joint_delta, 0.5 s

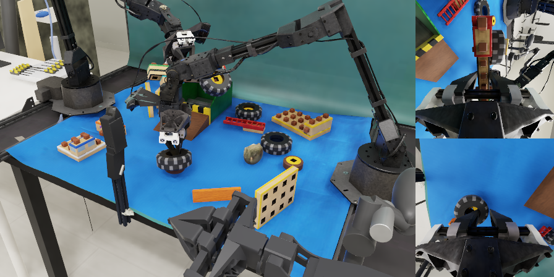R joints 17 31 -9 1 65 -4, -140 -1 56, -2 5 -100, 94 35 0, 24. L joints 21 -6 32 -58 44 -3, 24 60 189, -39 -66 -65, -32 -56 76, 31. Camera -777 -448 546, 75 42 -51, 49 -87 0

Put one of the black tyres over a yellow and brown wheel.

R496509498504507501476 L500500500500500500469
